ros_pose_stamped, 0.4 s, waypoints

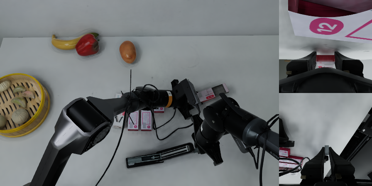R 177 -149 86, -11 4 -99, -93 -36 9, 12. L 365 -161 17, 24 -81 -54, 96 29 -1, 36. Camera 3 2 830, 43 4 -90, 3 -100 -3
right_pose: {position: {x: 0.1770, y: -0.1492, z: 0.0859}, orientation: {x: 0.823, y: -0.565, z: -0.059, w: 0.016}}
right_gripper: {position: 0.0116}
left_pose: {position: {x: 0.3649, y: -0.1612, z: 0.0170}, orientation: {x: 0.518, y: 0.707, z: -0.291, w: 0.384}}
left_gripper: {position: 0.0361}

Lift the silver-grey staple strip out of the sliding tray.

right_pose: {position: {x: 0.1753, y: -0.1051, z: 0.0810}, orientation: {x: 0.820, y: -0.568, z: -0.071, w: 0.021}}
right_gripper: {position: 0.0092}
left_pose: {position: {x: 0.3649, y: -0.1612, z: 0.0171}, orientation: {x: 0.518, y: 0.707, z: -0.290, w: 0.383}}
left_gripper: {position: 0.0349}
